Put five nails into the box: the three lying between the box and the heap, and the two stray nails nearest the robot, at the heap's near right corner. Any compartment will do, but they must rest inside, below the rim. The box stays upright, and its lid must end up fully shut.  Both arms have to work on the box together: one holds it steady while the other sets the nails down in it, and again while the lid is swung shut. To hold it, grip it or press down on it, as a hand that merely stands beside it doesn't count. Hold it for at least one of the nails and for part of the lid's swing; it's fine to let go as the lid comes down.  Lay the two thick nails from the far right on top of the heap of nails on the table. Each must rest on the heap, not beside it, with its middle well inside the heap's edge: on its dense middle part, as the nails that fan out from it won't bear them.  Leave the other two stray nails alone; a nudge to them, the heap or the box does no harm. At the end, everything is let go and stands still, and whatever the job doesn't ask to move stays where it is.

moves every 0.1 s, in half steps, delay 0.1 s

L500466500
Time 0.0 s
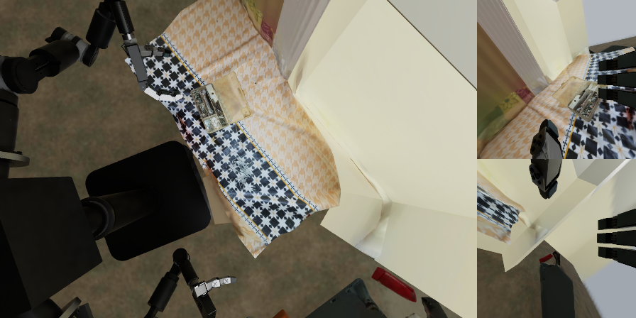C587 R498750132586539534462503593114e416747103 L434746351588533535538497408114e360732357

L499432498
L500452497e507478526
L500488497e489490518
L497502497
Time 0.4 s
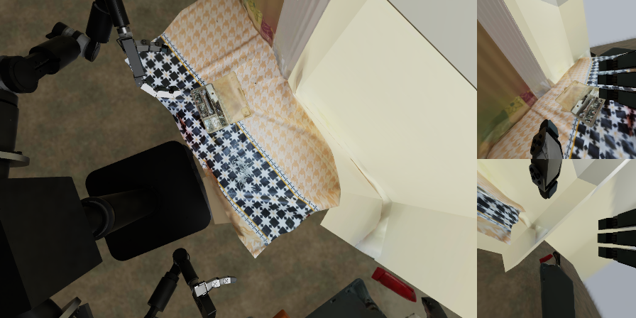C587 R498750132586539534462503593114e416747103 L434736351588532535539496408114e363729360

hold
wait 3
L503502497e502500499
L510504494502502499500e503502497
L516508488503504497500e505502493
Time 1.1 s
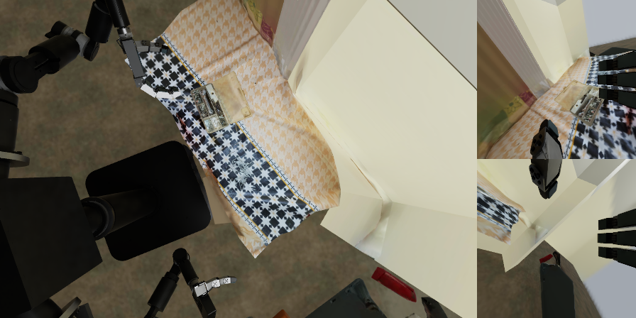C587 R498750132586539534462503593114e416747103 L434737351588533534537497407114e363729360

L525514483505506496500e508504491
L534518475505508493500e511504488
L540520470508510491500e512506484
L545524463511514491500e517506483
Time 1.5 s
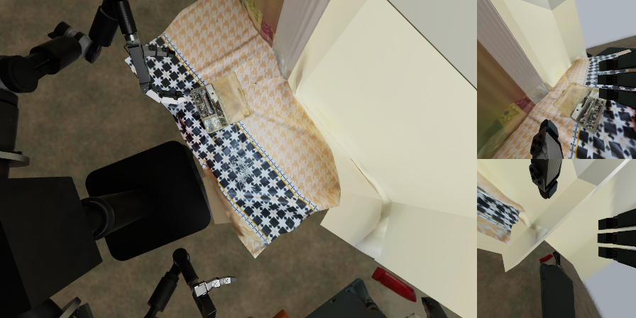C587 R498750132586539534462503593114e416747103 L441741345592526530531499405114e365729357

L551526455512516489500e520504480
L554526447515518487500e521504479
L556528440518522484500e521504476
L558528433521526482500e526504475
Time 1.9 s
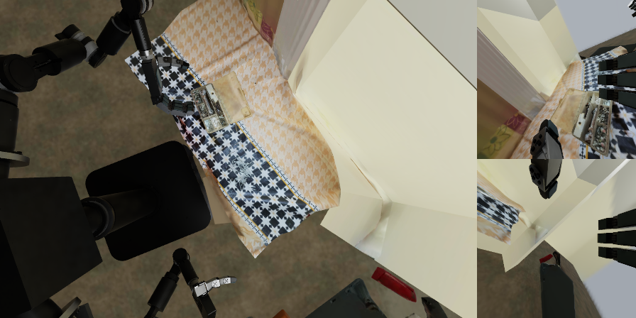C587 R498750132586539534462503593114e416747103 L452746336597515520519506402114e369730354

L557528426523530480500e527502473
L555526417524536476500e529500472
L554522410527540473500e530498471
L549520404532544472500e532496472
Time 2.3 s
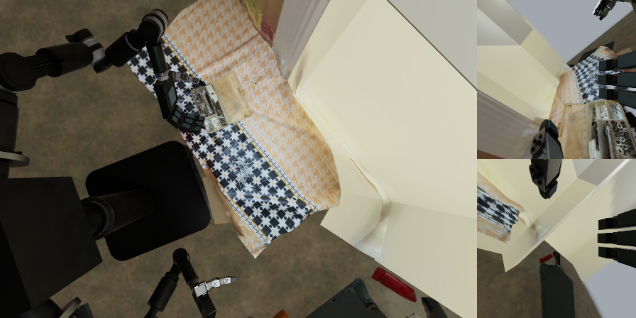C587 R498750132586539534462503593114e416747103 L464751318600496494495523403114e374731348

L542518399535548470500e532494472
L535516395536552465500e532492472
L528512393539558463500e533490474
L520510392542562463500e536486474
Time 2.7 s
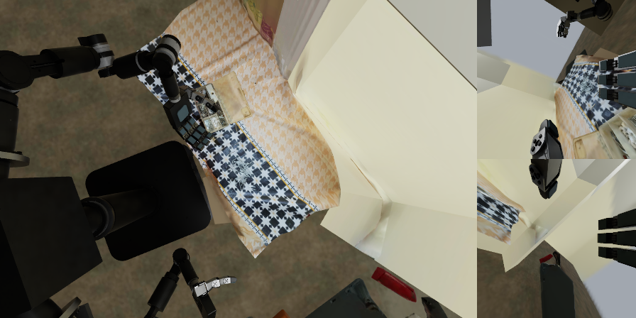C587 R498750132586539534462503593114e416747103 L473755295586479453469552420114e381729342

L512508396544564462500e536484474
L503508401545566460500e533482477
L499508408549568459500e534480478
L493508416552570459500e534478478
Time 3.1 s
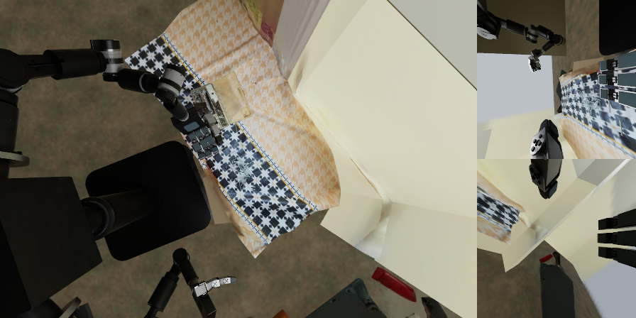C587 R498750132586539534462503593114e416747103 L474758270537486408460587471114e389725336

L492508427552570459500e532476482
L492510440554570458500e531474484
L493508453557568458500e529474485
L495506464558566463500e529472485
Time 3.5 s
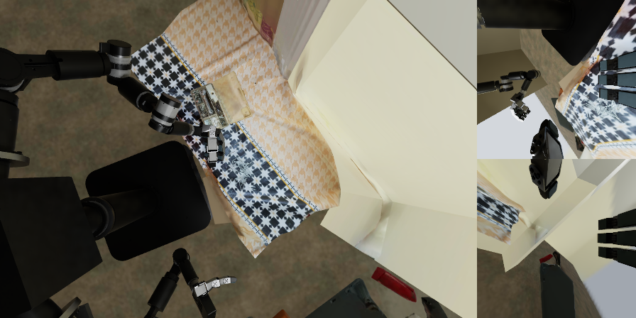C587 R498750132586539534462503593114e416747103 L471760256485524404488596526114e396720332

L499504474558564463500e531470486
L504498483556558461500e526472490
L509494492556554461500e525472489
L512490495555550465500e523472490
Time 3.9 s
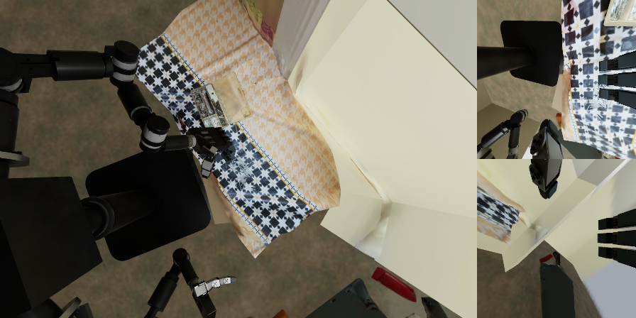C587 R498750132586539534462503593114e416747103 L471761252460569440533572561114e402714330

L517484498552544468500e523472490
L518482500547540469500e520476493
L518480500543536470500e516478494
L517478501538530474500e514480495
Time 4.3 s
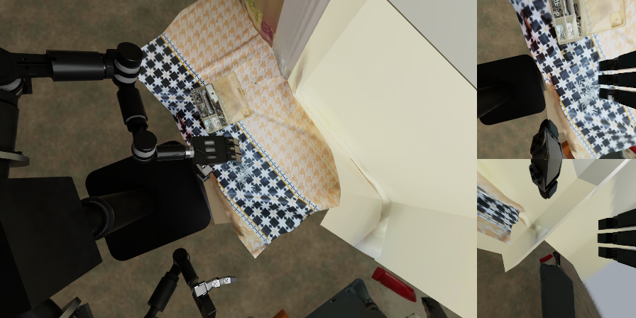C587 R498750132586539534462503593114e416747103 L474758252465591478564541566114e406709328

L514478501531522478500e512482495
L513482499524518482500e510486496
L508486501518512487500e506490498
L506492500510506494500e503494497
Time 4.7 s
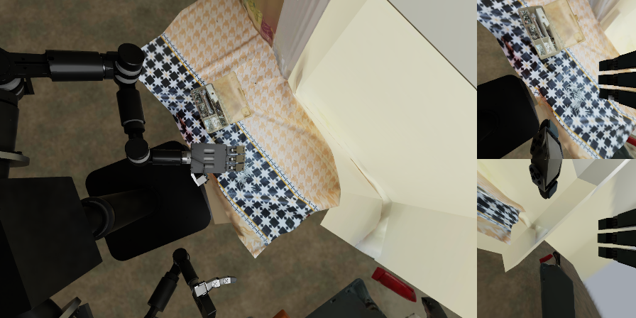C587 R498750132586539534462503593114e416747103 L477754252478597504578516560114e408706328

Le502498499
hold
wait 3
L502508506501502502500e498500507
L509528522505504506500e496498520
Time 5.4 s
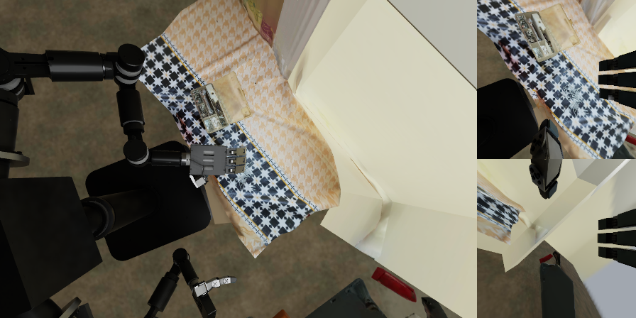C587 R498750132586539534462503593114e416747103 L477753252480598507580513559114e408705328

L514552543508508512500e492496536
L517570565506510516500e488492553
L518578578505510517500e485490561
L514574586503510519500e480490563
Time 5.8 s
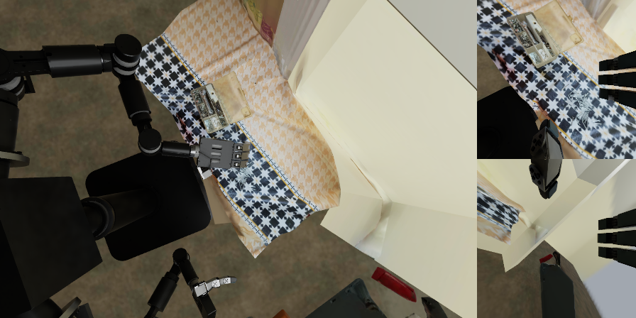C587 R498750132586539534462503593114e416747103 L480765262471595513582517554114e406704336

L510564584499508517500e478488560
L508552578496506514500e480488553
L504536563495504510500e482490540
L503520537495500507500e489494523
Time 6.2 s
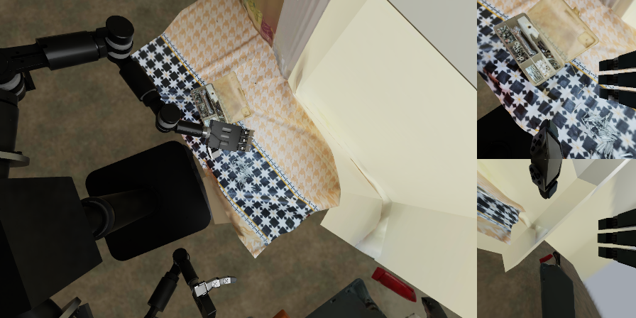C587 R498750132586539534462503593114e416747103 L483778279462591514583527549114e402702347

L500508516e497498508
hold
hold
hold
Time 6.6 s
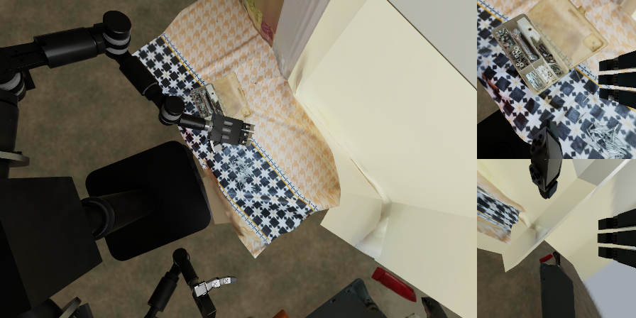C587 R498750132586539534462503593114e416747103 L483780283459590513582530549114e401701350

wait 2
L498502501
L497504500
L496504501
L497502503
L497504500e490514504
L496504501500502497500e489516502
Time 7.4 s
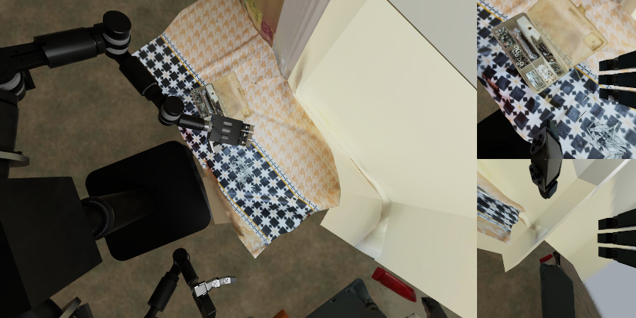C587 R498750132586539534462503593114e416747103 L482781283459590513582530549114e401701350

L496504501
L497504503
L496504501
L496504501
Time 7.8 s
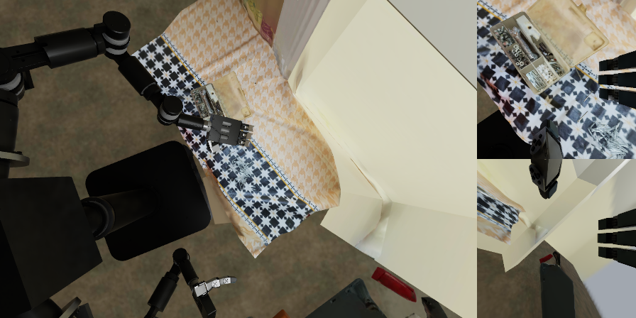C587 R498750132586539534462503593114e416747103 L481781283461591514583529548114e399703350

L497504503
L497504503
L496504501
L497504500
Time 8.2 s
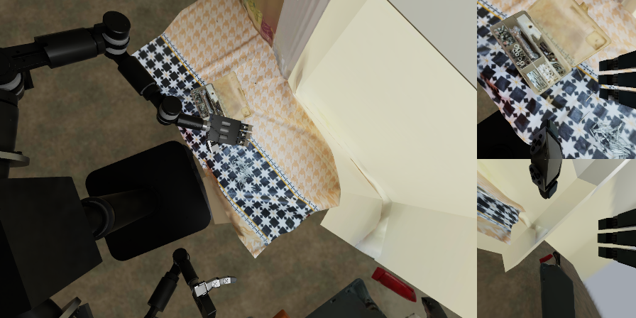C587 R498750132586539534462503593114e416747103 L481782283461591514583529548114e399704351

L498504501
L496504501
L496504501
L497504503
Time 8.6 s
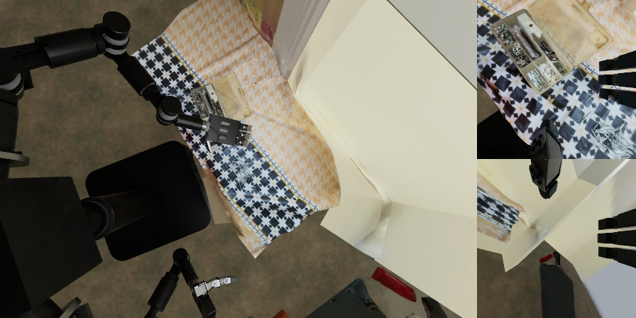C587 R498750132586539534462503593114e416747103 L480783283461591514583529548114e398704351

L496504501
L496504501
hold
L497502500
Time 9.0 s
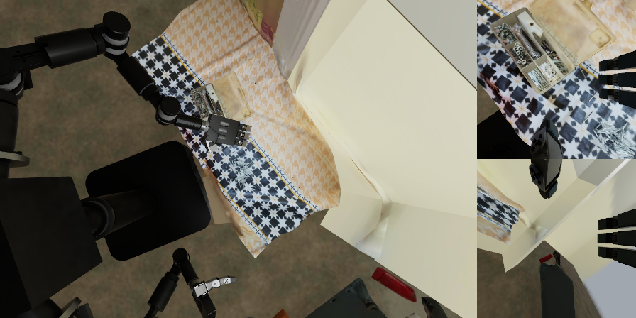C587 R498750132586539534462503593114e416747103 L479784283461591514583529548114e398705351

L497504500
L497504500
L497504500
L497504500
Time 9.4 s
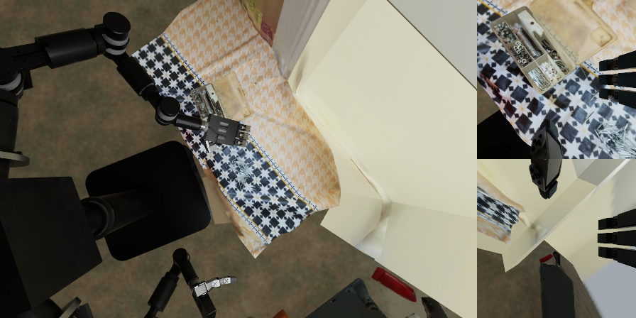C587 R498750132586539534462503593114e416747103 L479784283461591514583529548114e397705351

L497504500
L497504500
L497504500
L497504500
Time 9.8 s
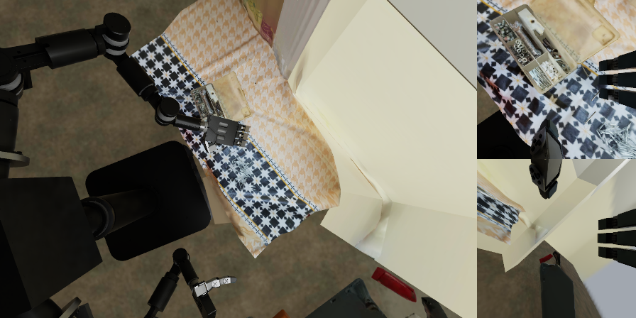C587 R498750132586539534462503593114e416747103 L478785283461591514583529548114e397706351

L497504500
L497504500
L497504500
L497504500
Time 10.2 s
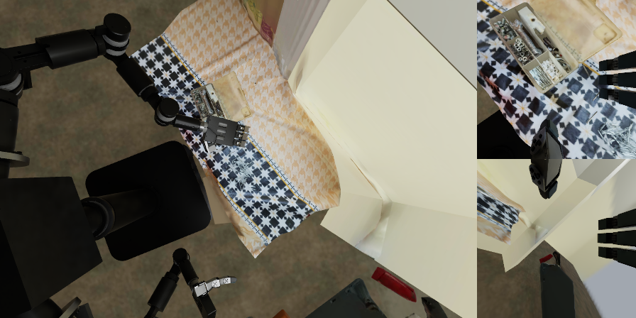C587 R498750132586539534462503593114e416747103 L478786283461591514583529548114e397706351

L497504500
L496504498
L496504498
L497504500
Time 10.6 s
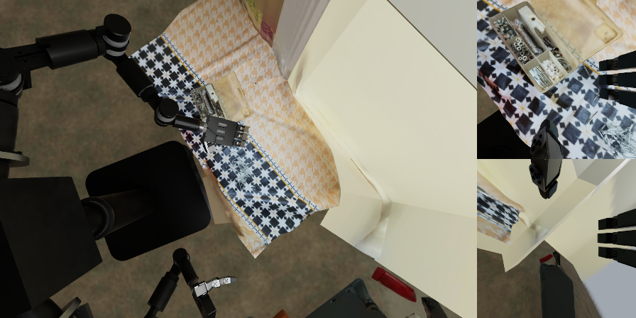C587 R498750132586539534462503593114e416747103 L477786283461591514583528548114e397707351

L497504500
L497504500
L500500500
L500500500
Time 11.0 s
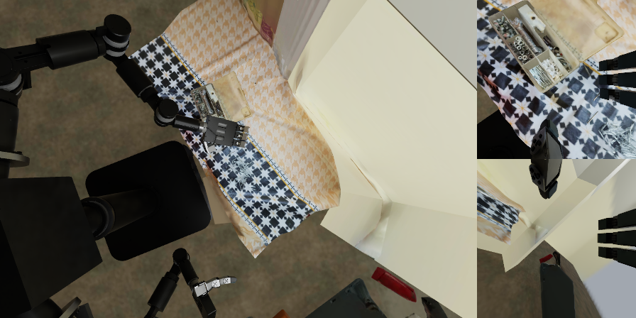C587 R498750132586539534462503593114e416747103 L477786283461591514583528548114e396707351

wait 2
L500502500
L500504500
L500504500
hold
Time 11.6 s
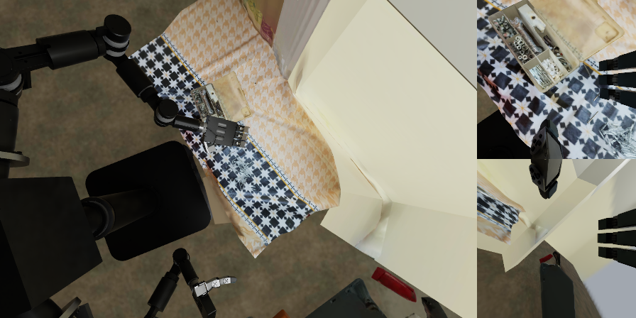C587 R498750132586539534462503593114e416747103 L477787283461591514583528548114e396707351

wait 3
L487502498
L476504494
L472504493
L472504493501502502500
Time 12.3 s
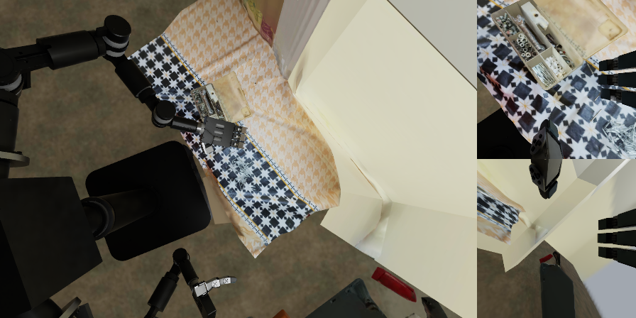C587 R498750132586539534462503593114e416747103 L474787282462591514583528548114e395708351

L472504493
L480504496
L480502496
L475500493498502501500
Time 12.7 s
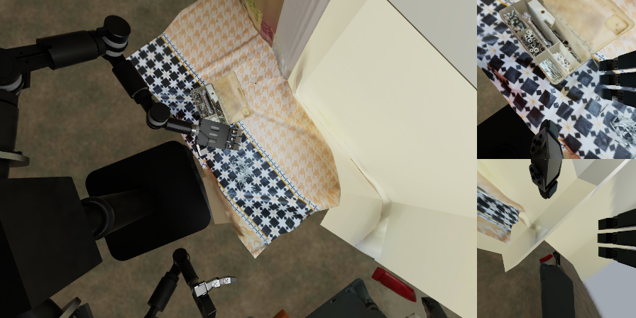C587 R498750132586539534462503593114e416747103 L469787280461591515584528547114e394709352

L472502493
L472502493
L472502493500502500500
L479502494
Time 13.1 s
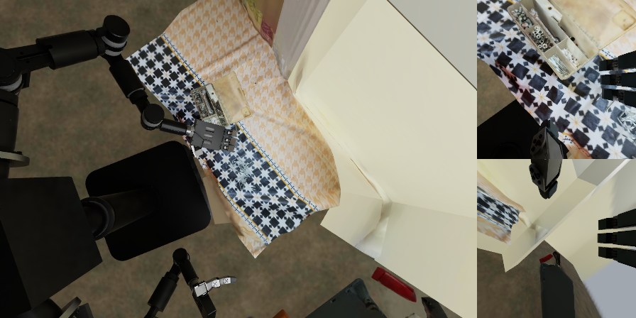C587 R498750132586539534462503593114e416747103 L464788279461591515584528546114e392710353

L481502490
L478500484500502500500
L477500483
L477502483
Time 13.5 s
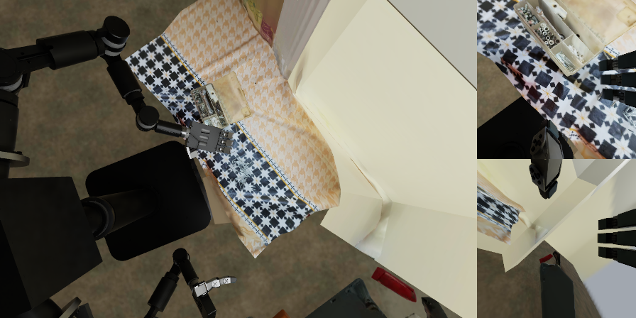C587 R498750132586539534462503593114e416747103 L460788277462591516584528546114e391711353

L477502483498502501500
L480500480
L482502476500502500500
L483502475
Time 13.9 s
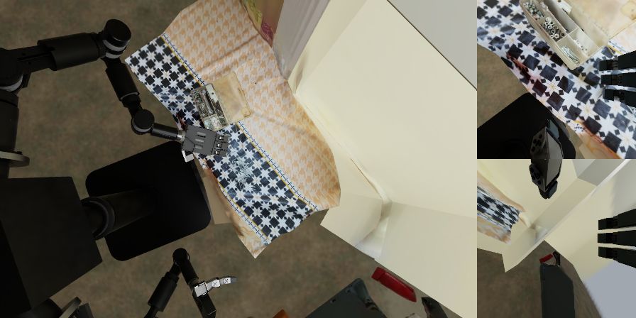C587 R498750132586539534462503593114e416747103 L456788274462591516585528545114e390713352

L485500476498502501500
L483500475
L490500482
L490500482500502500500
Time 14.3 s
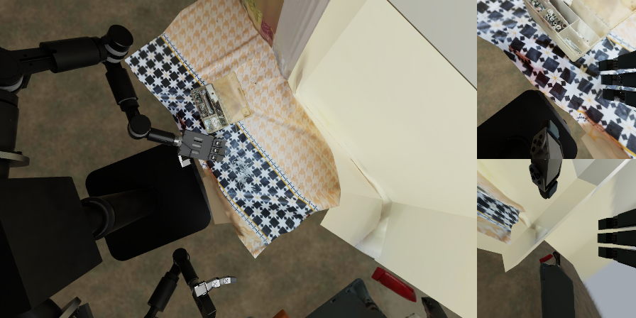C587 R498750132586539534462503593114e416747103 L453788269461591516585528544114e391715349

L484500479
L483500475
L483502475498502501500
L483502475
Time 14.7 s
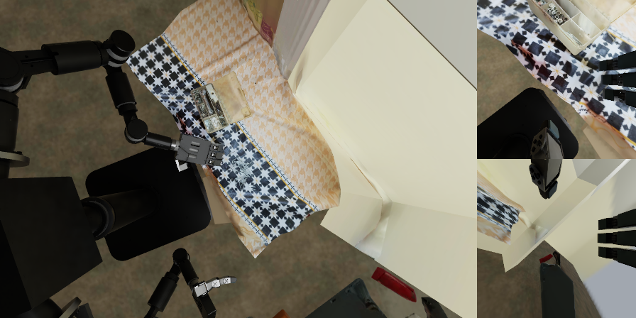C587 R498750132586539534462503593114e416747103 L450788265462591517586528543114e391717346

L488500484
L498494494
L507488502
L508476503
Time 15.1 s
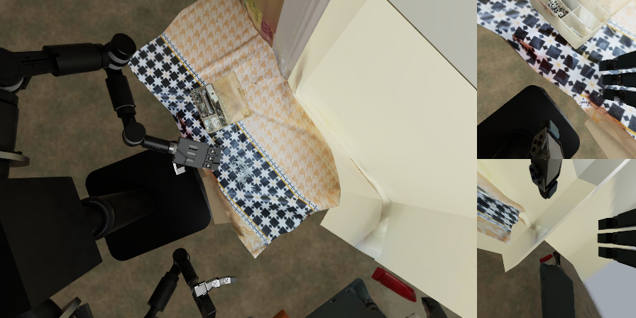C587 R498750132586539534462503593114e416747103 L448788261461591516586530542114e392717345

L507468502
L506462500502502499483
L503460500500502500483
L500460500500500500486
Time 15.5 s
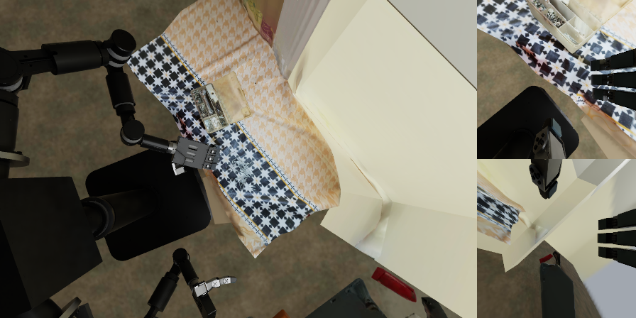C587 R498750132586539534462503593114e416747103 L448781261461590517586529541097e394714346

L501460502500498500483
L500476500
L502492499
hold
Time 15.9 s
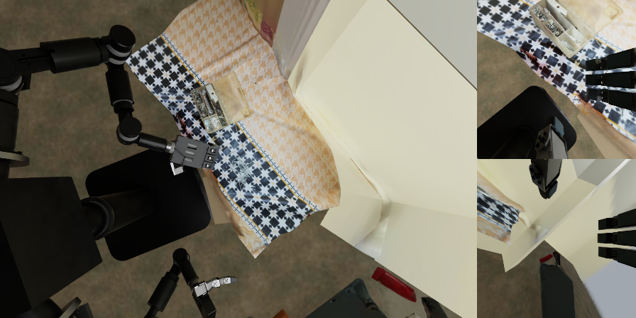C587 R498750132586539534462503593114e416747103 L449774261461591517586529542081e396712346

hold
L503504500500498497500e497504500
L513512502499494496500e496512490
L525524504499486493500e494520481
L534532502498480489500e492532467
